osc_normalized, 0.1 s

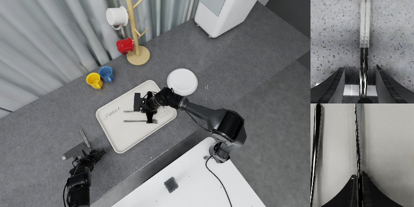R 388 -84 23, 26 39 -88, 82 -57 0, 5. L 346 247 17, 48 0 -88, -1 -100 -1, 39. Camera 155 -4 760, 29 -20 -93, -56 -83 0

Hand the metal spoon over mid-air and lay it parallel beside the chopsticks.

[-0.005, 0.023, 0.042, -0.010, -0.037, 0.077, 1.00, -0.005, -0.029, 0.063, 0.033, -0.018, -0.100, 0.21]
